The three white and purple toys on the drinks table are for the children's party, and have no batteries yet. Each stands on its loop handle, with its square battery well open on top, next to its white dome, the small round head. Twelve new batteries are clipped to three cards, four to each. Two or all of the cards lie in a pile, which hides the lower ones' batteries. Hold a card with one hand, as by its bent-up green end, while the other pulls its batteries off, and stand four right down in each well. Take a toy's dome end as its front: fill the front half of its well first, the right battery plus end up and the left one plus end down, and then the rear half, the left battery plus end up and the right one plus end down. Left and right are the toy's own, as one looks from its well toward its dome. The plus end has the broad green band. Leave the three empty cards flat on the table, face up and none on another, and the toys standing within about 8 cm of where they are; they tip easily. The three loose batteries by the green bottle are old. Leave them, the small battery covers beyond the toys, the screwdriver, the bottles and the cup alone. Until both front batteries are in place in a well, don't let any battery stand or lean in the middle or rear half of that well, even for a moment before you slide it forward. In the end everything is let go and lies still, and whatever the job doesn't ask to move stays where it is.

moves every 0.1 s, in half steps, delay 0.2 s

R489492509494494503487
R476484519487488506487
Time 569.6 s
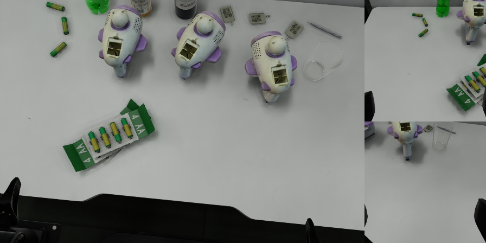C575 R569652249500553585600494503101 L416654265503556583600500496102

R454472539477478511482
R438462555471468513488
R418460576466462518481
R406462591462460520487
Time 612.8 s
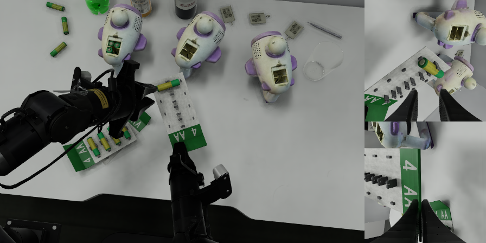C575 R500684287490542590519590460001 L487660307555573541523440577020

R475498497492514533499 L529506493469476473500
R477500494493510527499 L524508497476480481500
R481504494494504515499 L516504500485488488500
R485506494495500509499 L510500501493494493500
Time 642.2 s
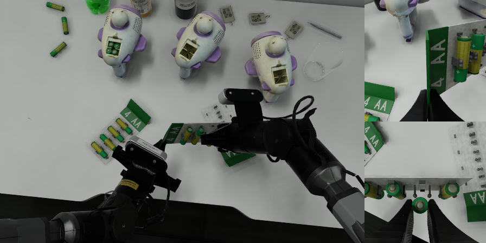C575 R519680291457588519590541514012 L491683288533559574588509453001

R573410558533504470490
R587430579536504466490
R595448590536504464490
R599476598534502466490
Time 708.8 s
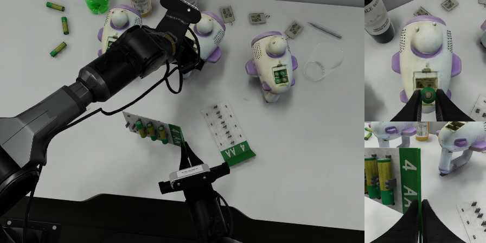C575 R502684287473532591596498530001 L503669339532582548585498447013

L502486500
L500486500
L500488500
L500492500
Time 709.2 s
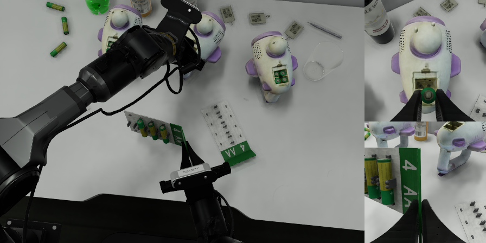C575 R503684288473532591596498529001 L503669339532582548584499446013

L500494500
hold
hold
hold
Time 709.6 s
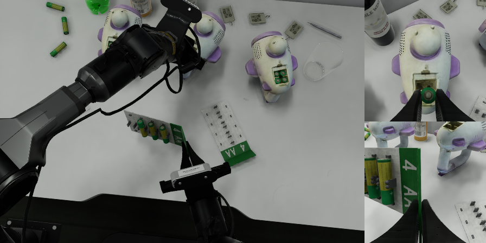C575 R503684288473532591596499529001 L503668339532582548584499446013

hold
L504502504500500500504
L509506507
L511508511
L513518513
L513524513
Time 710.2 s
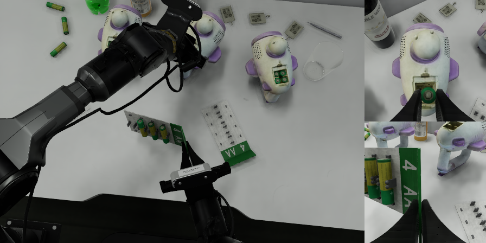C575 R503684288473532591596499529001 L504666340533581549584499446013

L515526512
L511528507
L504532504
L502532502
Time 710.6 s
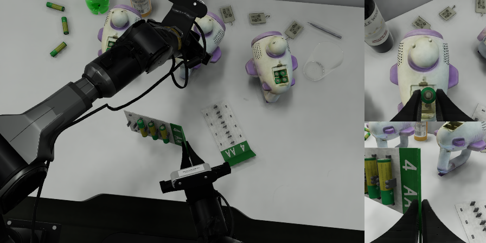C575 R503684288473532591596499529001 L506668342533581549584499446013

L502530502
L500534502
L500538500
L500540500
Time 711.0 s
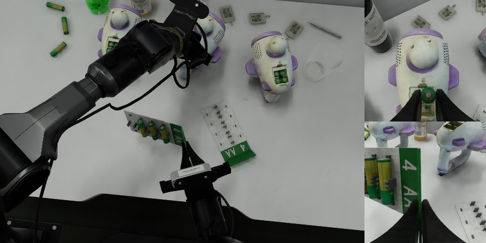C575 R503684288473532591596499529001 L507669342533581549584499445013

L500538500
L500540500
L500542502
L500548502
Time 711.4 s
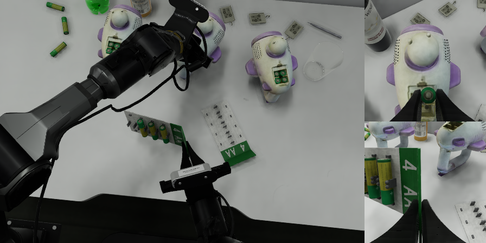C575 R503684288473532591596499529001 L507672342533581549583500445013

L500552502
L498542502
L498534502
L498524500
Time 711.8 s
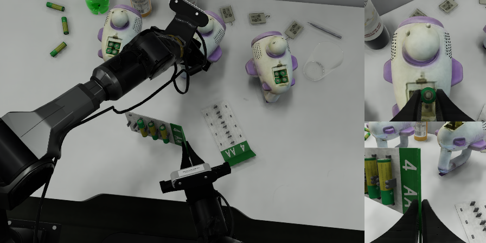C575 R503684288473532591596499529001 L507676342533581549583500445013

L498520500
L498520500
L498520500
L498518500
